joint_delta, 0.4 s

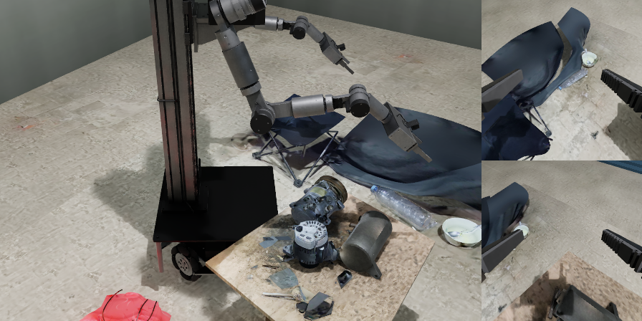R joints 114 -78 -85 -78 16 54 -8, 663 -393 361, 75 0 -66, -1 -100 -1, 92. L joints -78 -88 103 -100 17 43 -20, 586 399 285, 73 2 -68, 1 -100 -3, 92. Torso joints 666. Base. Camera 67 -1788 1281, 1 83 -56, 100 -2 0

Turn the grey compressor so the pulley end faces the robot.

B520498515
